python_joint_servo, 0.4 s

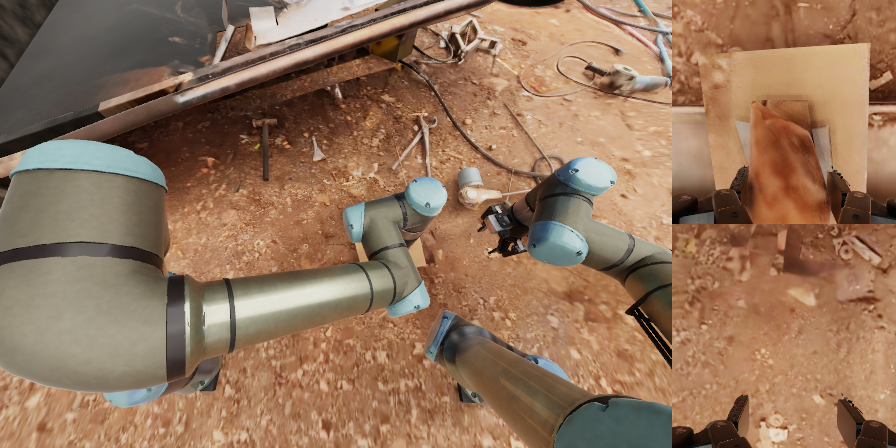R joints 61 -104 136 -122 -91 47, 349 -445 112, 0 0 -100, 97 26 0, 66. L joints 18 -61 92 -121 -90 10, 326 -169 81, 0 0 -100, 99 15 0, 58. Camera 89 -14 759, 43 3 -90, 3 -100 -2
right.servo_j([1.060, -1.811, 2.375, -2.136, -1.583, 0.815])
right.gripper.move(0.066)
left.servo_j([0.318, -1.066, 1.602, -2.116, -1.578, 0.182])
left.gripper.move(0.058)

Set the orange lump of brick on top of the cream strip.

right.gripper.move(0.065)
left.servo_j([0.319, -1.062, 1.604, -2.117, -1.576, 0.183])
left.gripper.move(0.018)
